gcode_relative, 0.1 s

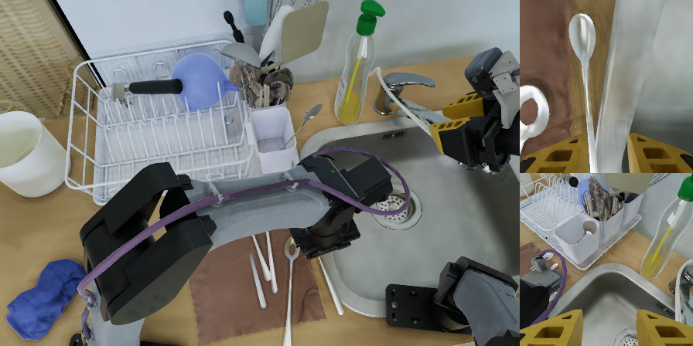R 210 -249 431, 65 57 -51, 66 -75 1, 30. L 143 -88 185, 3 -8 -100, 17 -98 8, 22. Camera -74 21 882, 48 -2 -88, -14 -99 -5

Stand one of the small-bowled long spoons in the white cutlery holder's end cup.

T1 G91 G1 X0.0 Y0.0 Z0.0 A0.0 B0.0 C0.0 S29.9
T2 G91 G1 X0.0 Y0.0 Z0.0 A0.1 B0.1 C0.0 S22.2
